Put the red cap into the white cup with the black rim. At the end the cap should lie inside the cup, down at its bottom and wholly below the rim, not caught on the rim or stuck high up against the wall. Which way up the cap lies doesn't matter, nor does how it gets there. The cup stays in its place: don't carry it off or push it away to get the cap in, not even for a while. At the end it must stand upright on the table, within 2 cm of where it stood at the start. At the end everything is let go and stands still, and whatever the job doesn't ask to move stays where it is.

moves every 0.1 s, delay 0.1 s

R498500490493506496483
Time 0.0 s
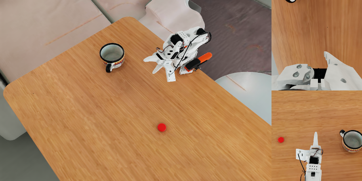C558 R514689390451582470567558548114

R495501481487511492483
R497501468483515485467
R498501459480519480476
R504503452482518478471
R510505449483518477483
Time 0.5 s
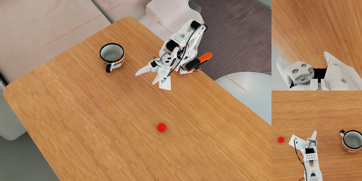C558 R513688373463582457591542502071

R518509446486516476483
R525511443489515476490
R526515452494510481492
R524518462497504487500
R517517476498501493500
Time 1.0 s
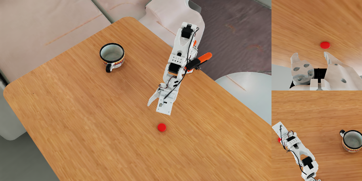C558 R523693348483584449596502472052

R512516485499498497500
R506509493
R503503497
R500499498
hold
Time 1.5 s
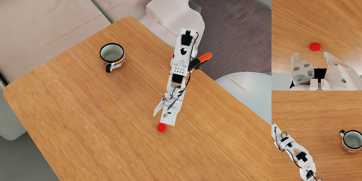C558 R526697344486584448596500473052

hold
hold
R499509492499498501500
R499517487
R499519489
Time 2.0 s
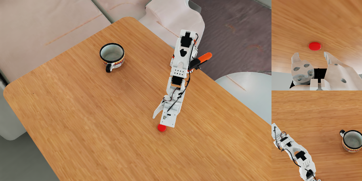C558 R526700341486583447596500473052

R499517490
R499510494500499501460
R500504499500499501460
R500500500500499501462
R500501501501500500472
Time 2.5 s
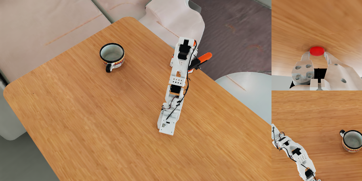C558 R526704338486583446597500474029

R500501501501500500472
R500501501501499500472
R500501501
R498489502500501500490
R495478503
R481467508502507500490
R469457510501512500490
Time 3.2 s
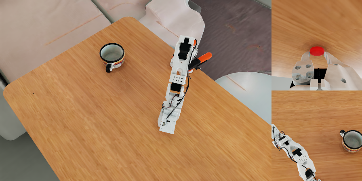C558 R525699340486586451596500472029

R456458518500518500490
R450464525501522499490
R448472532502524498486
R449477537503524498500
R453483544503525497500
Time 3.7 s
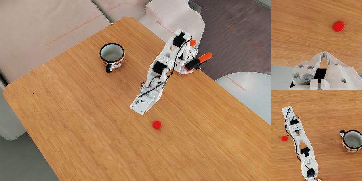C558 R497680355469588463576500435000

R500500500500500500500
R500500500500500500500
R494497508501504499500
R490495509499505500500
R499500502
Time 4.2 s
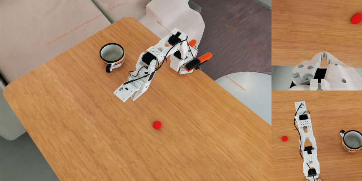C558 R494680358467588465572500431000

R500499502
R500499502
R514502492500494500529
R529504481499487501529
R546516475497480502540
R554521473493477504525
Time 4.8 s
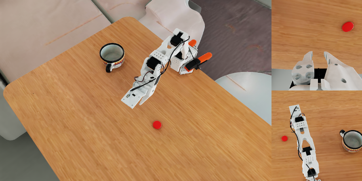C558 R505684352473588460583500444034

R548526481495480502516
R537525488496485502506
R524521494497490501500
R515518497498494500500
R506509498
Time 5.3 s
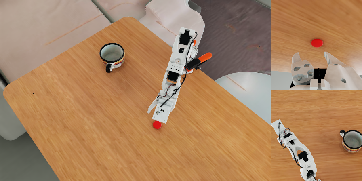C558 R521695345482583448594500466051

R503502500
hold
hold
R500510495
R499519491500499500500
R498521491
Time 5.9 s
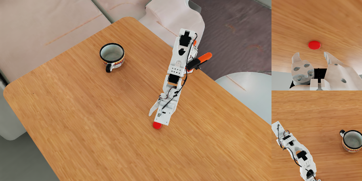C558 R522701344483585450595500467051

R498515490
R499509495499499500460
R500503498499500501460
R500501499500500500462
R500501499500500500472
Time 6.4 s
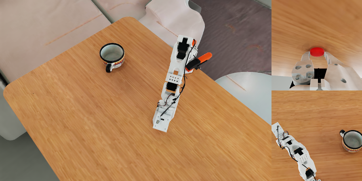C558 R521704341482583447595500468029

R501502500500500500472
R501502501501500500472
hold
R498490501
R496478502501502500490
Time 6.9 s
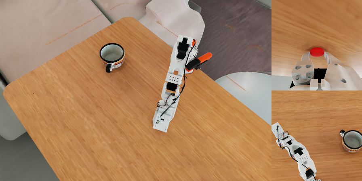C558 R521704341483584448595500468029

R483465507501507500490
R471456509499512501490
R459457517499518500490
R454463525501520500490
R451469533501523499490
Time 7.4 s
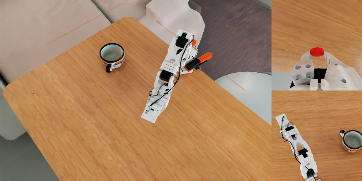C558 R506687351475588461584500445029

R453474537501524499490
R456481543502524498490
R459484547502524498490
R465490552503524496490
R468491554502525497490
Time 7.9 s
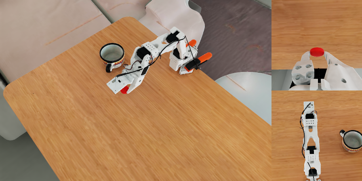C558 R486678371465590475557500418029

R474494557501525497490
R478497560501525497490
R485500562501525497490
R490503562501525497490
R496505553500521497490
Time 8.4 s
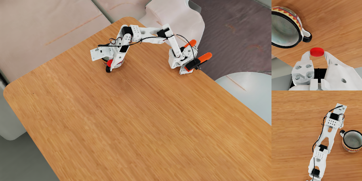C558 R475678401464593494516500401029

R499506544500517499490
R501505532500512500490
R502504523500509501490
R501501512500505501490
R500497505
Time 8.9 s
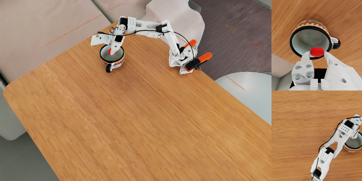C558 R475684415469595501496500400029

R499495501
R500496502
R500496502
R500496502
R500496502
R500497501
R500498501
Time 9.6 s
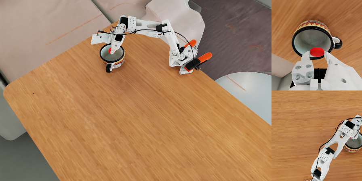C558 R475683416468595501495500400029

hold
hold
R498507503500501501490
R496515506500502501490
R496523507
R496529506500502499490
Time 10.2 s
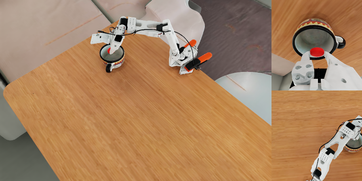C558 R473686418463593502493500400029

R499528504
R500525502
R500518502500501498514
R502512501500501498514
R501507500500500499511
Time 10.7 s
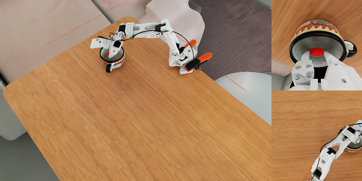C558 R472695419463593503491500400039

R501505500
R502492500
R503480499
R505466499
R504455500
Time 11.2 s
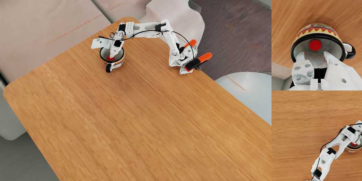C558 R474689419467594503491500400041

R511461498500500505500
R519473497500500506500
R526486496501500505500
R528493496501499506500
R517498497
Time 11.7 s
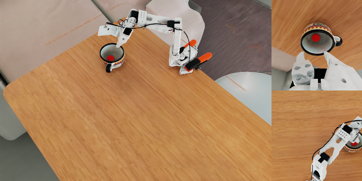C558 R484676418460591503491500400041

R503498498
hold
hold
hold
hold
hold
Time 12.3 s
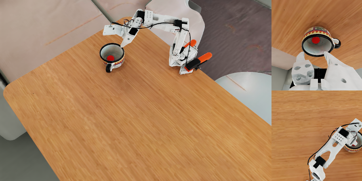C558 R485676418458591504491500400041

hold
hold
hold
hold
hold
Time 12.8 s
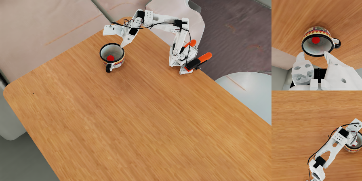C558 R485676418458591504491500400041

hold
hold
hold
hold
hold
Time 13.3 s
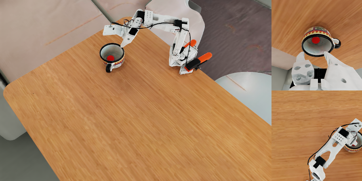C558 R485676418458591504491500400041

done
